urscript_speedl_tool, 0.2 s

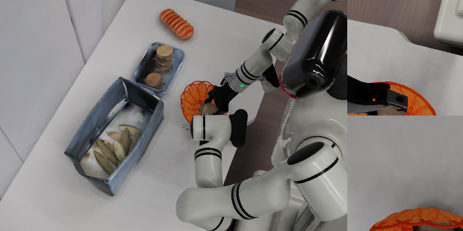R 110 1185 739, -47 88 -4, 16 4 -99, 53. L 89 1188 661, 5 88 47, -10 47 -88, 6. Camera 1227, 0 86 52, 100 0 0

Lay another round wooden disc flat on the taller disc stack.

speedl(in_tool([-0.004, -0.003, 0.002, 0.01, 0.00, -0.01]), a=5) # right
rq_move(90) # right
speedl(in_tool([0.000, 0.000, 0.000, 0.00, 0.00, 0.00]), a=5) # left
rq_move(255) # left
